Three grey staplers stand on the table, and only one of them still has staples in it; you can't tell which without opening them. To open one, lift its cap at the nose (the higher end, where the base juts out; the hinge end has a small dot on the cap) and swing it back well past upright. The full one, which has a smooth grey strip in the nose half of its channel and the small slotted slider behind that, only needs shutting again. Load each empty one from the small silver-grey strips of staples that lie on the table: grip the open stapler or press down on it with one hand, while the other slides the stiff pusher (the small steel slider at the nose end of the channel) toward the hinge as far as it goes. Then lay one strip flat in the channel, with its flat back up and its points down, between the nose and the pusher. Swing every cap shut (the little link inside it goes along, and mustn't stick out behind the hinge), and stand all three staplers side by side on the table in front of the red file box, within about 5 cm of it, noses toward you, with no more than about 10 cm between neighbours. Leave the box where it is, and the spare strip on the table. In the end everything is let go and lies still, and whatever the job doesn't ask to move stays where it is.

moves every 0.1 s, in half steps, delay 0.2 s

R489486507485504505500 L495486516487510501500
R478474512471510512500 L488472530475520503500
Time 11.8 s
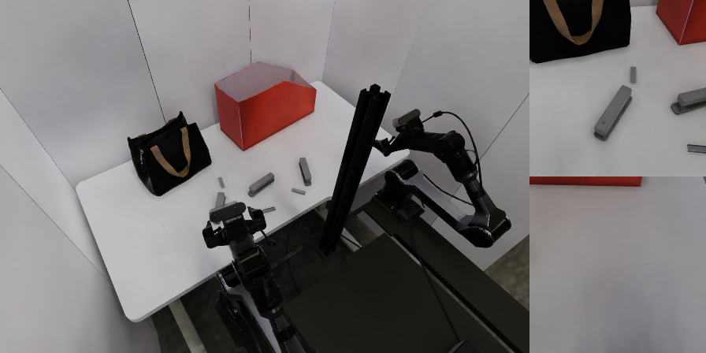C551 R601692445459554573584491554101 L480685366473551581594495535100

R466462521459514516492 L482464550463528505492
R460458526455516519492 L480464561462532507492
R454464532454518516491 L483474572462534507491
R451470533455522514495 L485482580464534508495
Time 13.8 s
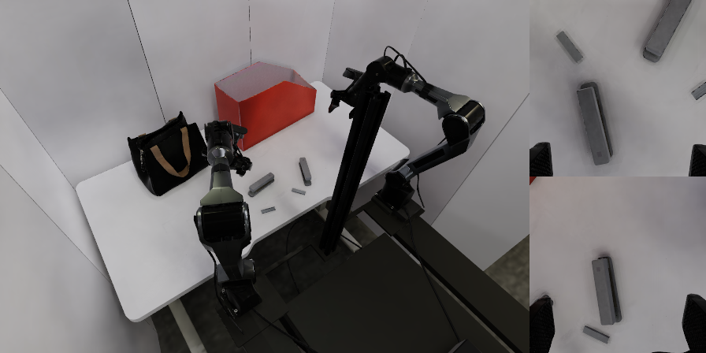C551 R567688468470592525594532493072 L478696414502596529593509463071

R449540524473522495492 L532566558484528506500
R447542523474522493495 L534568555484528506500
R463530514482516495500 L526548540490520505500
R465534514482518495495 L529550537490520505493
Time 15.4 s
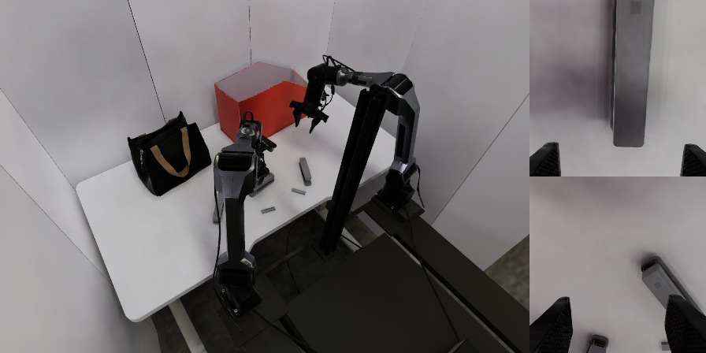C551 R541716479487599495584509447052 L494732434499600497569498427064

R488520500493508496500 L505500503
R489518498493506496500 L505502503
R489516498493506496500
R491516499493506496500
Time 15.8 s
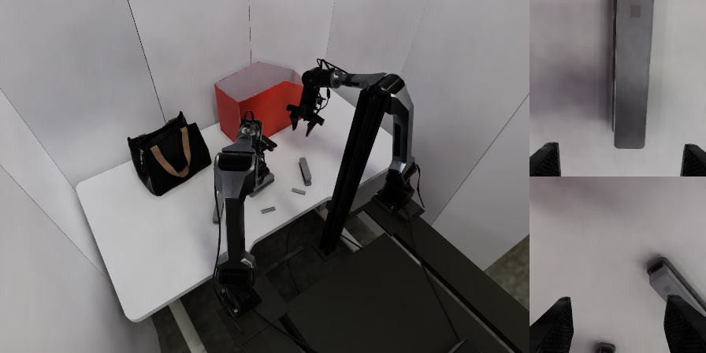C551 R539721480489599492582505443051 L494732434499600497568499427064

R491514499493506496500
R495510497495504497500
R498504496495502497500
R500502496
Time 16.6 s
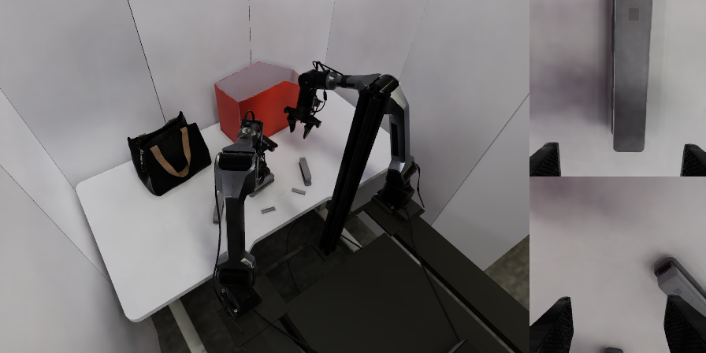C551 R537723480490599490580502441051 L495732435499600497568499426064

hold
hold
hold
hold
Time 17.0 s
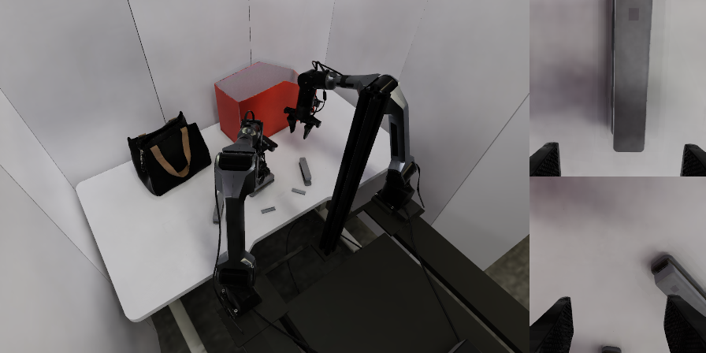C551 R537723480491599489580501440051 L495732435499600497568499426064

L513518506500500500494
L526538514500500500494
L531556518500500500493
L529560518
L522554514
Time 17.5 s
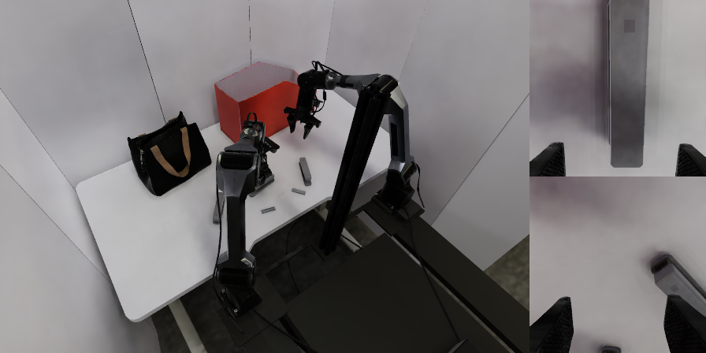C551 R537723480491599489580501440051 L497735436499600497566499425057

L514538511
L509530508
L504526505
L502526504
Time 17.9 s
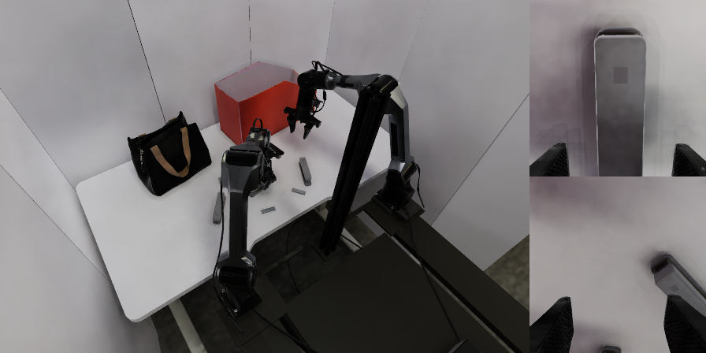C551 R537723480491599489580501440051 L500744437499600497566498425055

L502524501
L499518497
L499518494
L499518494
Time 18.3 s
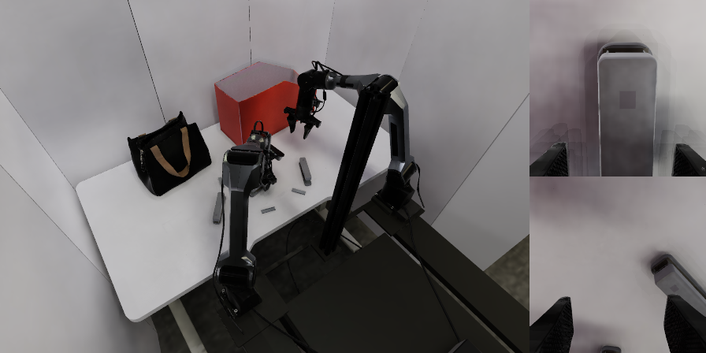C551 R537723480491599489580501440051 L501748439499600498566499425055

L499522494
L499518494
L499514494
L500512493498496499486
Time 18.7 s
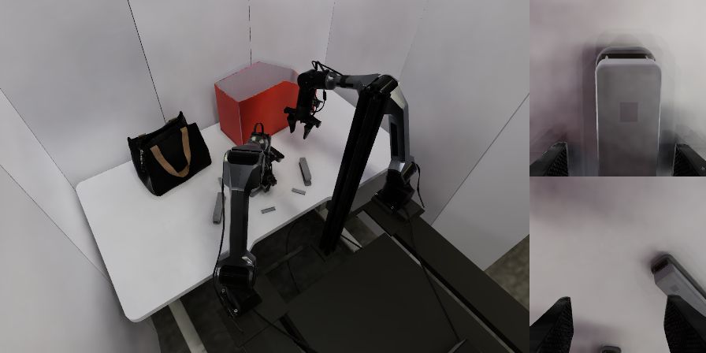C551 R537723480491599489580501440051 L501750439499600498566499425055

L500510493498496499486
L498510492497496501492
L499510487
L499510487
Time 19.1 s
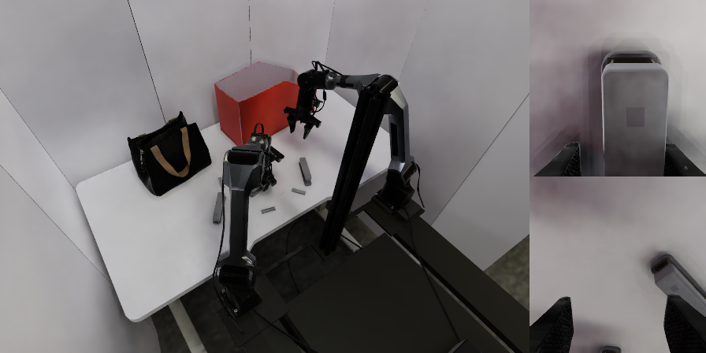C551 R537723480491599489580501440051 L501750439498600499566500425041

L499510487
L498510489496498500460
L498510489496500500460
L499508490496500500474
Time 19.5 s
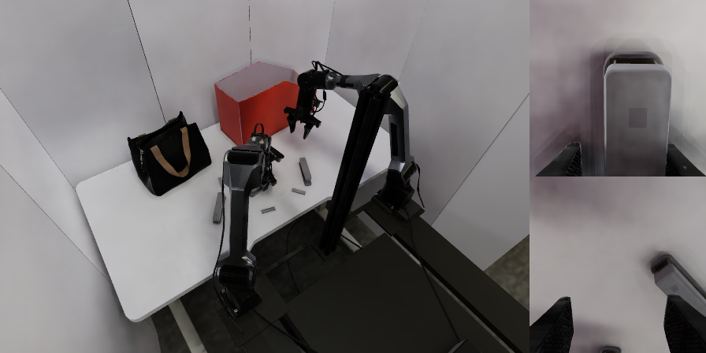C551 R537723480491599489580501440051 L501750440498600500567501426033

L499508490496500500475
L499508490496500500475
L498508489
L499508490
L499508490
L499508490
L499508490
L499508490
L499508490
L499508490
L501478491
L503450492
L525442502496484500490
L543436515498474499490
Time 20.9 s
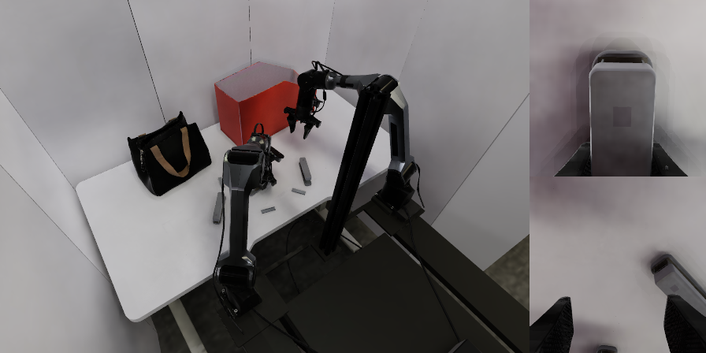C551 R537723480491599489580501440051 L501750440498600500567501426026

L545442526506474499490
L542466527507476497490
L538488522504478498490
L532494520504480498490
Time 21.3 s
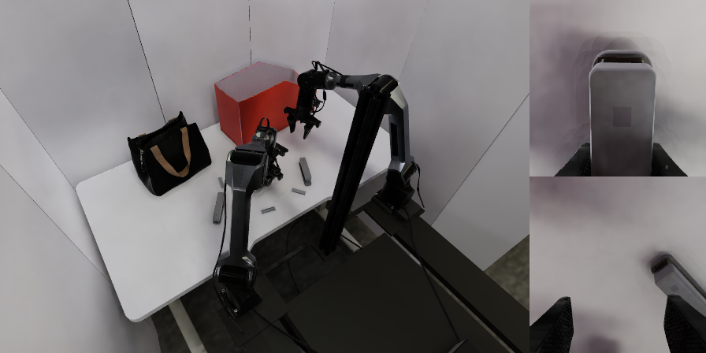C551 R537723480491599489580501440051 L506744440498600496574499433026

L524496518506486499490
L515496517506492499490
L513494517507496497490
L509490520508498498490
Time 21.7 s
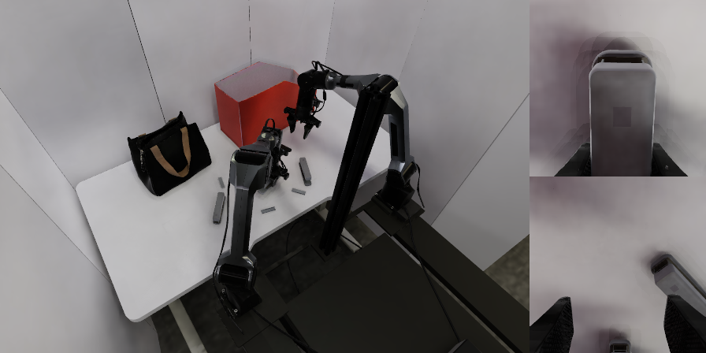C551 R537723480491599489580501440051 L509747440498600495580499440026

L509488520508500498490
L509490520509500496490
L509494520508500498490
L507496519508500498490
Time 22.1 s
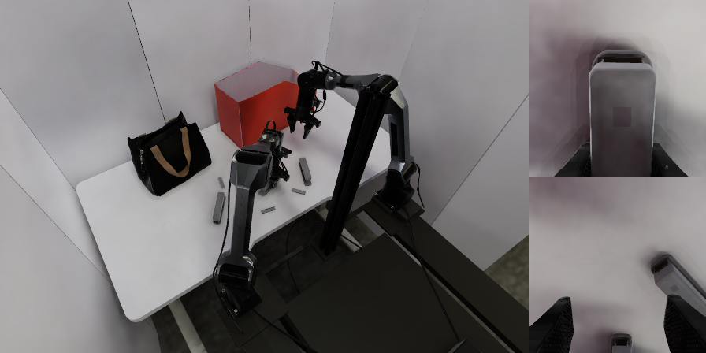C551 R537723480491599489580501440051 L510749440497600493581498441026

L506498516507500497490
L506498516506500499519
L506496513506500499519
L504496512506500499515
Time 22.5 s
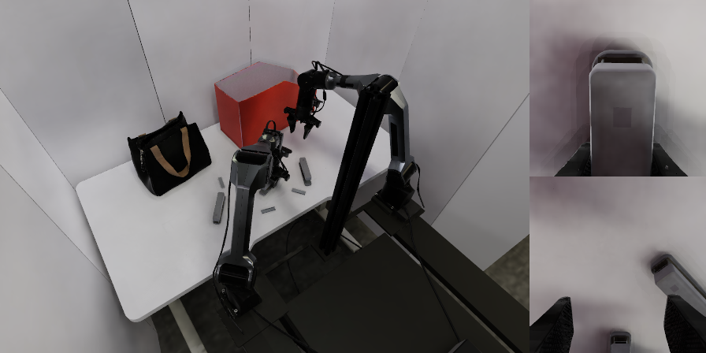C551 R537723480491599489580501440051 L510750441498600495581499441027

L501494513
L501494513
L501494513
L501494513
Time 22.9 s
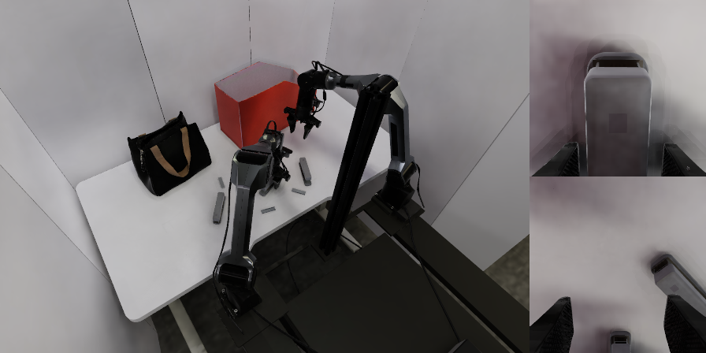C551 R537723480491599489580501440051 L511750441498600495580499440043

L501494510
L500494507
L500494507
L500494504
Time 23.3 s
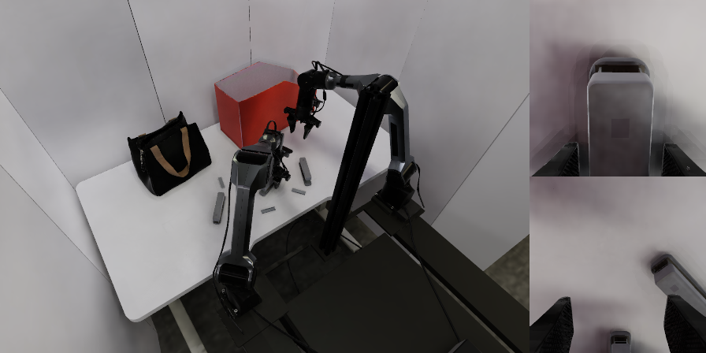C551 R537723480491599489580501440051 L511750442498600496580499441043

L499496502
L499496502
L499496502
L499496502
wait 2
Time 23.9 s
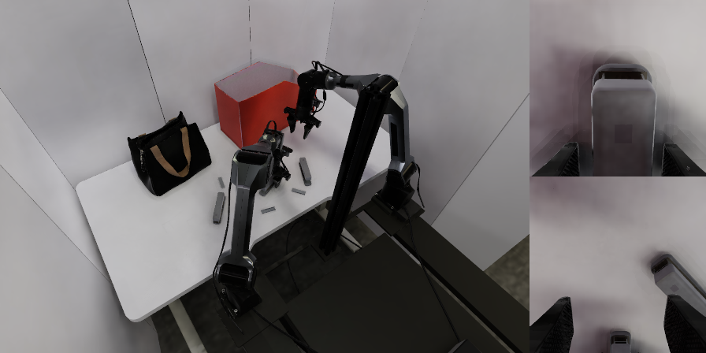C551 R537723480491599489580501440051 L511750442499600497581500441043

hold
R511498502 L498468499
R521496504 L498440499
R519496503 L496416495506500494500
R518496502 L494408491514500490500
R511494502 L496436491511500490500
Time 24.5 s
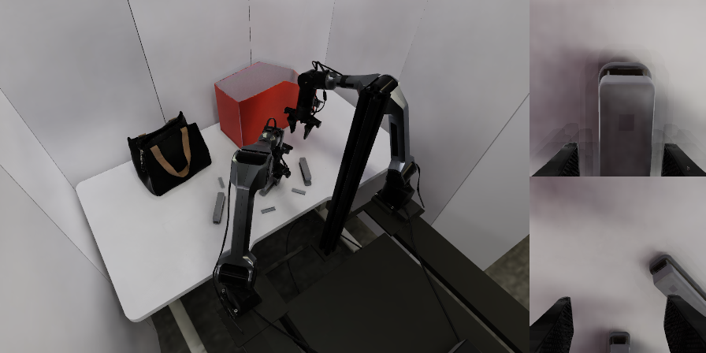C551 R537724480491599489580500440051 L511747443499600498581500441043

R509494501 L492462479517500485500
R509496501 L486480470526502478500
R509496501 L481490467533502474506
R506496502 L483494475533502474506
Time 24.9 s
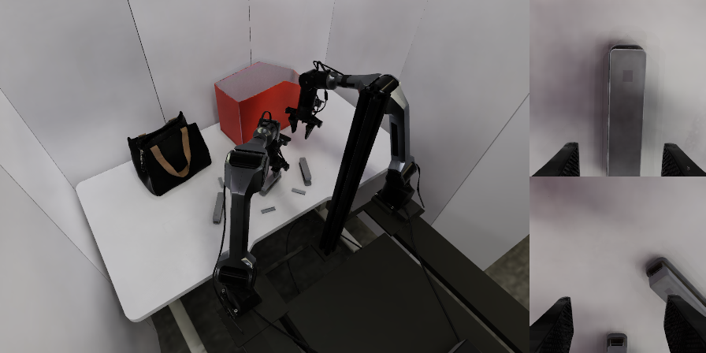C551 R539724480491599488580500440051 L509734441504600506581500442043

L487498483530500479500
L494498491520500487500
L495498492516502489500
L494498491515502488500
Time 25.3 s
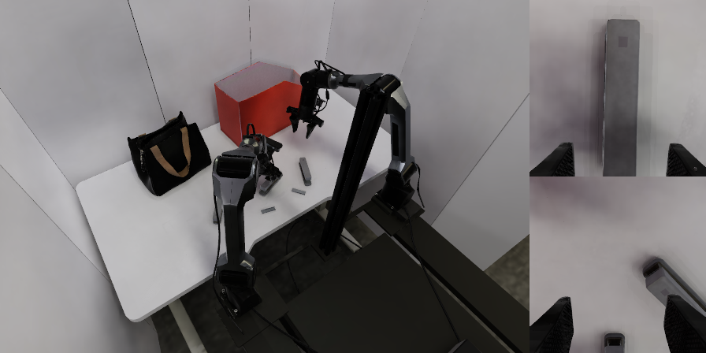C551 R540723480491599489580500440051 L506734436517596522581499442049

L493500489516502489500
L492500490516500489500
L492500490516500489500
L494498491515500491500
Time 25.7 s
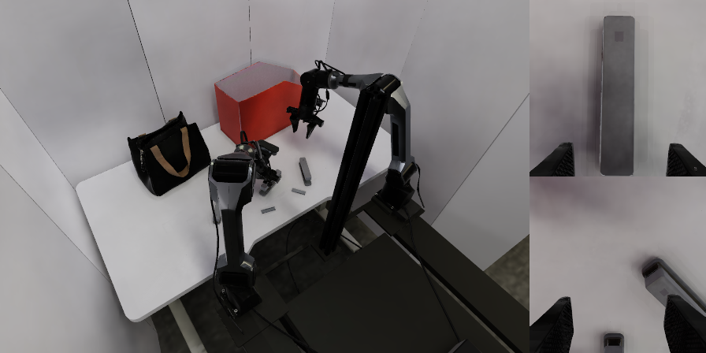C551 R540723480491599489580500440051 L505734434522593528581499441049

L496498495510500495500
L497498498507500497500
hold
hold
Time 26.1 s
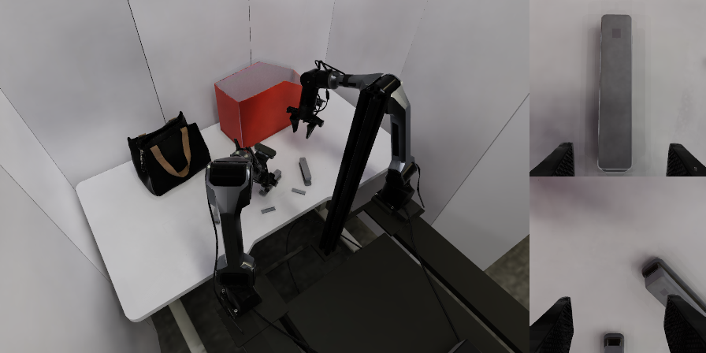C551 R540723480491599489580500440051 L504734432527590534580499440049

hold
hold
hold
hold
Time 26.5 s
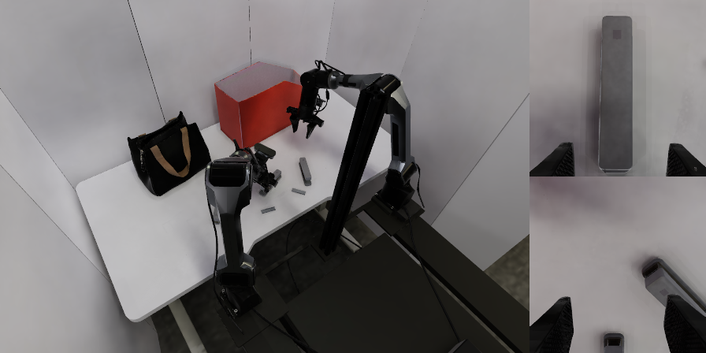C551 R540723480491599489580500440051 L504734432527590535580499440049

hold
hold
hold
L501520503
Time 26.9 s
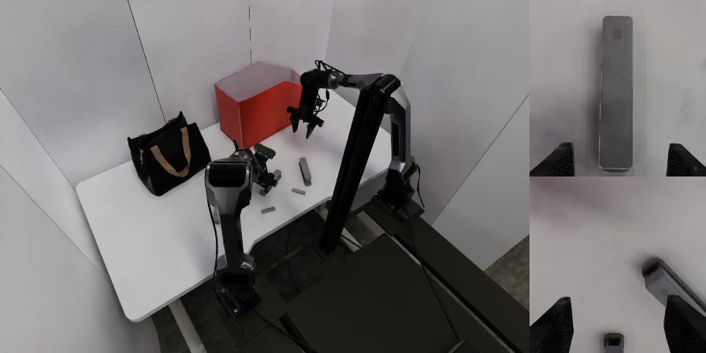C551 R540723480491599489580500440051 L504733432527589535580499441049

L501542506
L501554506
L501558503
L502546501
L502536501
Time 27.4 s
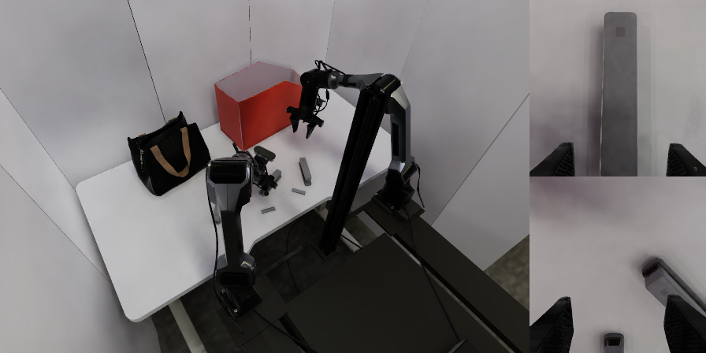C551 R540723480491599489580500440051 L504737433527589537580500441049

L500524500498500499468
L499516497498500499468
L499512497497500501481
L500510496497500501495
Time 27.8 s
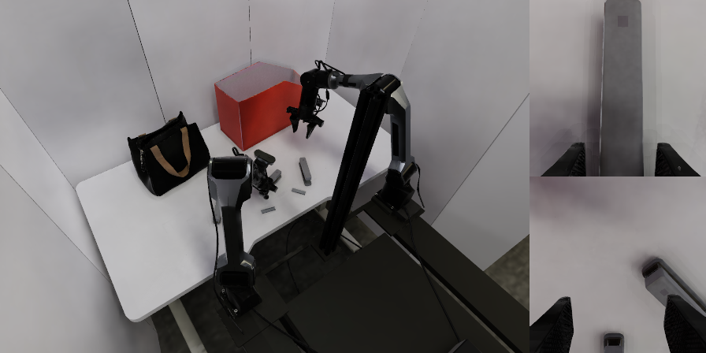C551 R540723480491599489580500440051 L505742434528589537580500441036

L499510497497500501495
L499510497497500501495
L501498498485500509505
L501486498474500519500
L502476501462500526500
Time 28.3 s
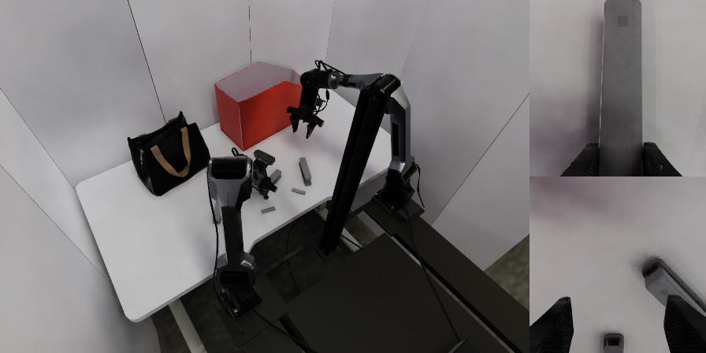C551 R540723480491599489580500440051 L504742434527589537581499441022

L504470498457500530500
L504470498456498531500
L505472496456498531500
L503484492469498523500
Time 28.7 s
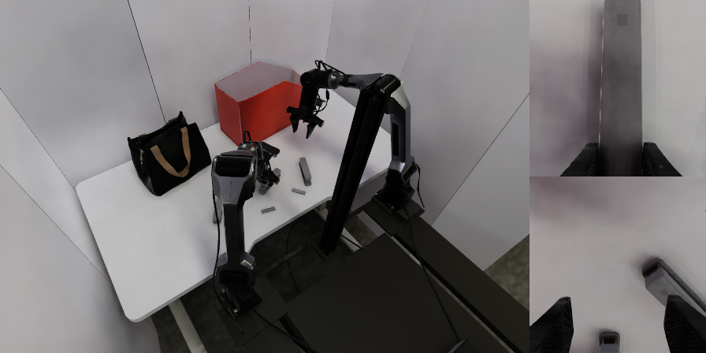C551 R540723480491599489580500440051 L505738436516596521581500441022

L499494490481500514500
L499502487490500505500
L498504489493500503500
L499504490493500503500
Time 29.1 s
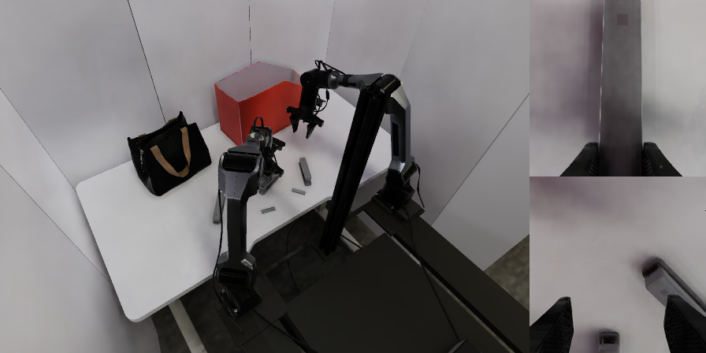C551 R540723480491599489580500440051 L505735437506599509581500441022

L499504490493500503500
L499504490493500503500
L499504490
L498504492
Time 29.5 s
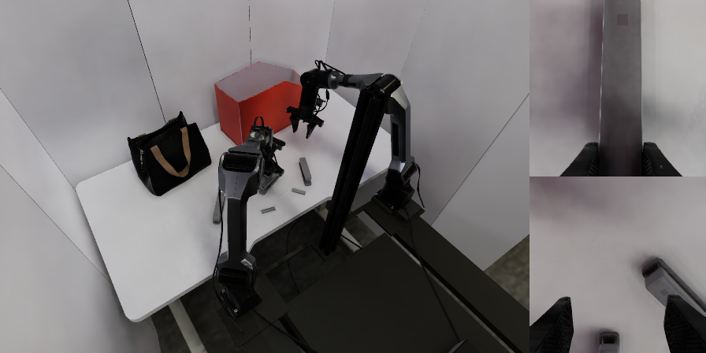C551 R540723480491599489580500440051 L506735437506600508581500442022

L498504492
L499504494
L499504494
L500504496
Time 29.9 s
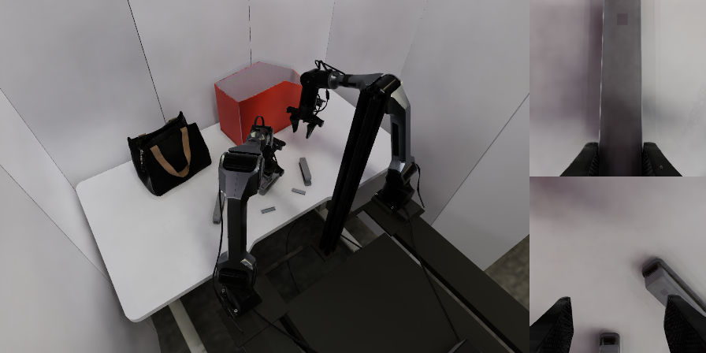C551 R540723480491599489580500440051 L505735437505600507581500442022

L500502496
L499502497
L499502497
hold
L501502498500500500514
L501502498500500500510
L502498504503500499505
L504486517508500498500
